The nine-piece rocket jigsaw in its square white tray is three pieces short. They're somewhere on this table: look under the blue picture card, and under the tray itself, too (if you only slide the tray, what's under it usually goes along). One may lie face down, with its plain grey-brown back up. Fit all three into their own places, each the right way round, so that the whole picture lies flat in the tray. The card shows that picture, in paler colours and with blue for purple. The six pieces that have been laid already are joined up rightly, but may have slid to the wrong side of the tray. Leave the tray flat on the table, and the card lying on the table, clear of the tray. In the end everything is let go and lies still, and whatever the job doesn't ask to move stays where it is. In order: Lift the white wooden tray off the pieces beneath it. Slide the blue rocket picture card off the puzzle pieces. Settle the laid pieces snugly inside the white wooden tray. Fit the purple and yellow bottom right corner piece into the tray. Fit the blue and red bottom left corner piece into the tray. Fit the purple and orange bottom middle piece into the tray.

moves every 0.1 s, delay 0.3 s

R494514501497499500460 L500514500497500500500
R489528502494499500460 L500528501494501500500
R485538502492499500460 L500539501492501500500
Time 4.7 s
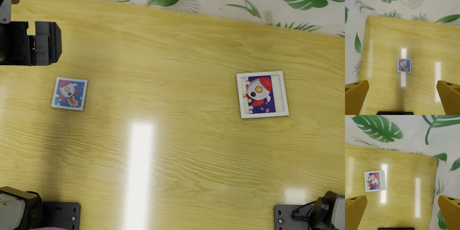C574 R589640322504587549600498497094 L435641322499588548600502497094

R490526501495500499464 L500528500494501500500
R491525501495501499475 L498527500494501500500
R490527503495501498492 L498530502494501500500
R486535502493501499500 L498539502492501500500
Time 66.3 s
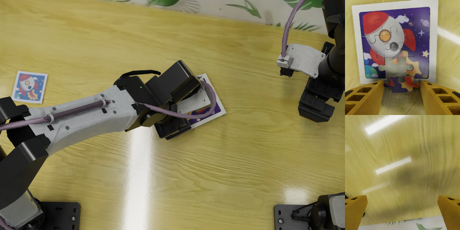C574 R570687317501600501542499591093 L497711311527594519540507409050

L503493503502499499504
L503494503
L502495501
L500497500
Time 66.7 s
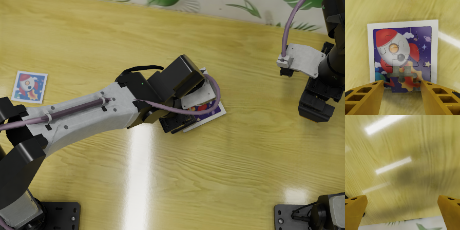C574 R570687317501600501542499591093 L500708314529593523542509410050

L500498499
L500498500
L500498500
L500498500
L500498500
L500498500
L500498500
L500498500
L500498500
L501501501
L502504503
L503507504
L503507504
L502510503
L500514502
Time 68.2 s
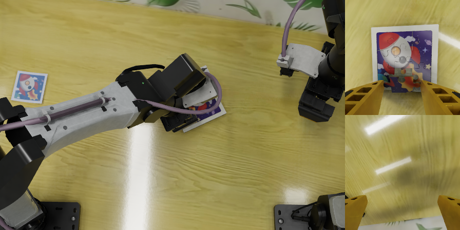C574 R570687318501600501542499591093 L501707315530592525542510410050

L499518502
L497519500
L495520499497501503500
L494520498497501504500
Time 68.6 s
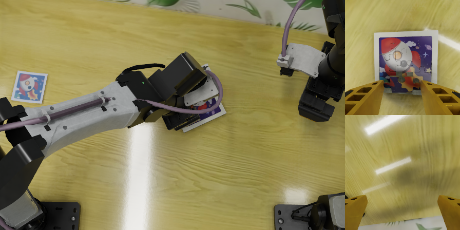C574 R570687318501600501542498591093 L502706316532591526542511410050

L494520497497501504500
L494520497497501504500
L494520498497501504490
L494519497497501504504
L494514497498500503500
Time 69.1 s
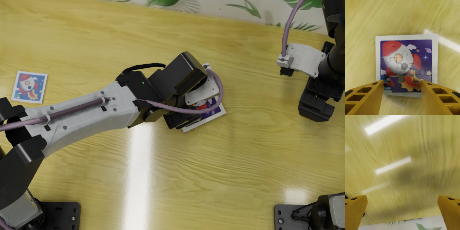C574 R570687318501600501542498591093 L503706317533590527543511410050

L495508498
L496505498
L498503499500500501490
L498502500500500500504
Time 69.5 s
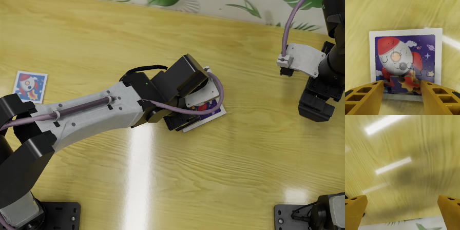C574 R570687318501600501542498591093 L502710316531592525542511410050

hold
hold
hold
hold
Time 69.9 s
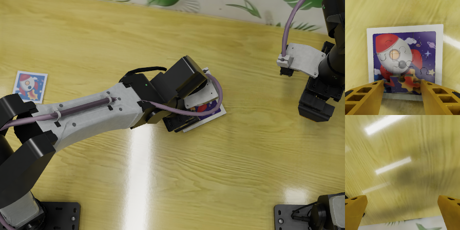C574 R570687318501600501542498591093 L502711316530592525542511410050

L501500499
L501500498500499500490
L500500497500499500504
L498499496
L497499495
L497498494
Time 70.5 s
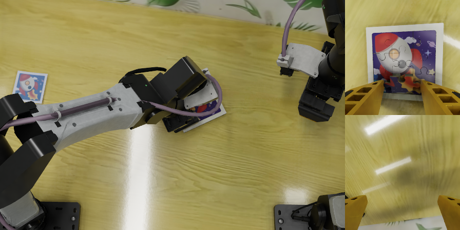C574 R570687318501600501542498591093 L501711316530592525542511410050

L497498494500499500490
L497498494499499500504
L497498494
L497498494
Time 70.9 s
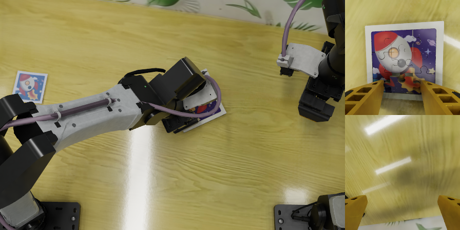C574 R570687318501600501542498591093 L501711315531592525542511410050

L498498494
L497498494
L497498496
L498498497
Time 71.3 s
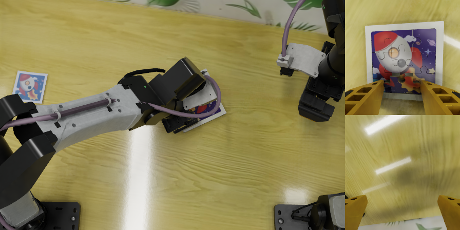C574 R570687318501600501542498591093 L501711315531592525542511410050

L500498498500500500490
L501498499500500500504
L501498499
L502498499
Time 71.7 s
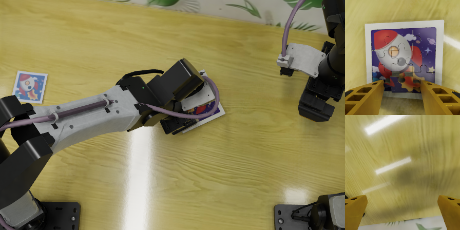C574 R570687318501600501542498591093 L500711315530592525543510410050

L502498500
L502498500
L502498500
L502498500
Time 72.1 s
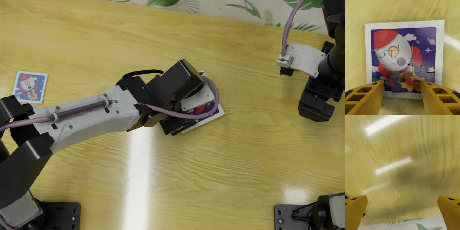C574 R570687318501600501542498591093 L500711314530592524543510410050

L502498501501501499490
L502498501501501499504
L501498501
L501499501500500500514
L500500500500500500506
L500498500
L500497500
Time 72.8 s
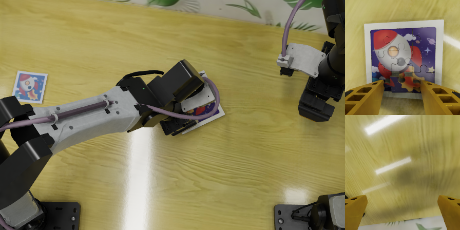C574 R570687318501600501542498591093 L500711314530592524543510410052

L500494500
L501491501
L502491502
L504492503
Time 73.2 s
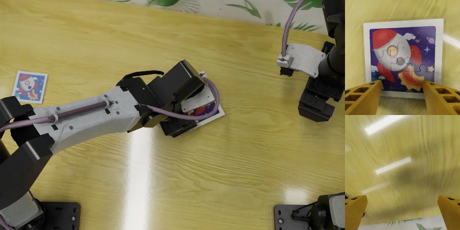C574 R570687318501600501542498591093 L499711313529593523543510410056

L504493504
L504493504
L504493504
L504493504
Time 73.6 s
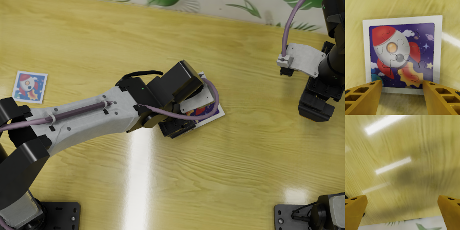C574 R570687318501600501542498591093 L499711313528593523543509410056

L504493504
L505494504
L505494504
L503496503
L502498502
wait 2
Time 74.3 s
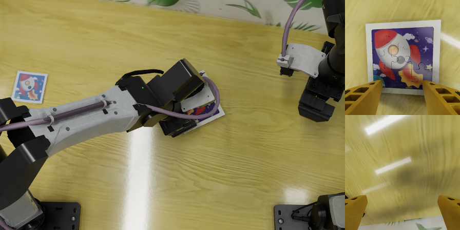C574 R570687318501600501542498591093 L500709314529593524543510410056

hold
hold
hold
L499494500500500501538
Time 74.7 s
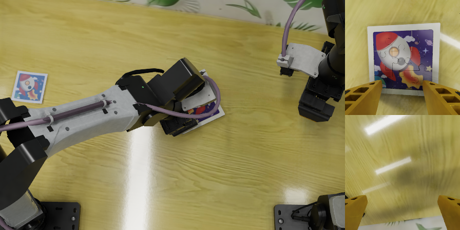C574 R570687318501600501542498591093 L500709314530592524543510410056

L499488500499500501538
L496476499495500506518
L495466498492501511500
L497459499490502512500
L498462501490502513500
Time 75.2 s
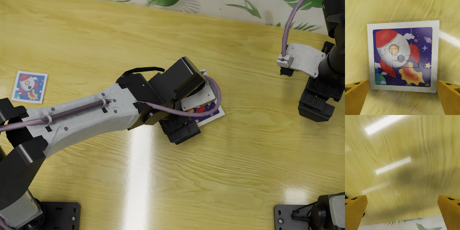C574 R570687318501600501542498591093 L499707313526594521542509410093

L495473500487502516500
L493481500486502517500
L497495502490501511500
L502505505495501505500
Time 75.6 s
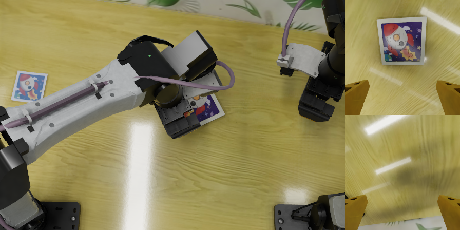C574 R570687318501600501542498591093 L496689311511599510541505409093

L500513503496500503500
L498515502496500503500
L498516501496500503500
L497516501496500504500
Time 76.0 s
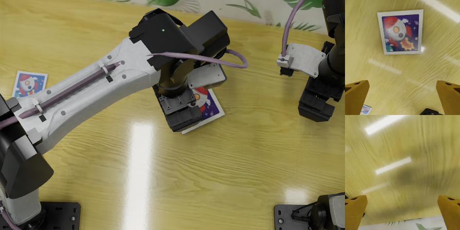C574 R570687318501600501542498591093 L496682311502600503539502408093

L497514500496500504500
L498509500497500502500
L499503500
hold
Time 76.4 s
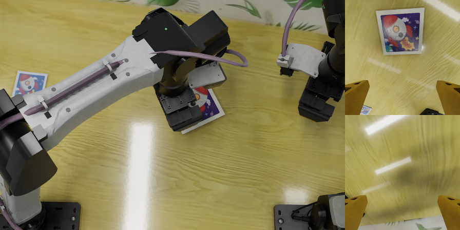C574 R570687318501600501542498591093 L495685311500600501539501408093

hold
hold
hold
hold
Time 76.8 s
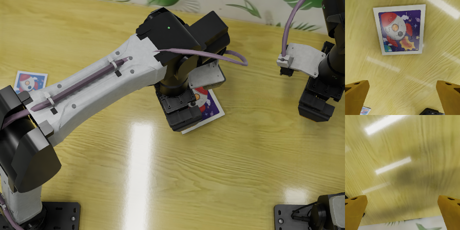C574 R570687318501600501542498591093 L495685312500600499539500408093

hold
hold
hold
hold
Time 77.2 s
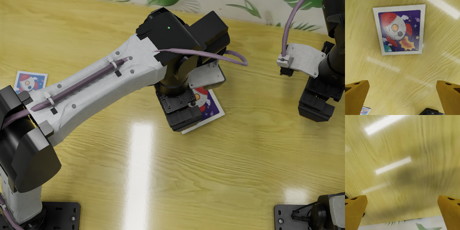C574 R570687318501600501542498591093 L495685311500600499539500408093

hold
hold
hold
hold
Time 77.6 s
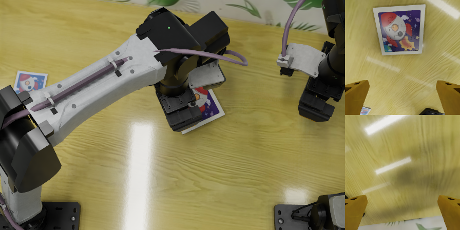C574 R570687318501600501542498591093 L495685311500600499539500408093

done
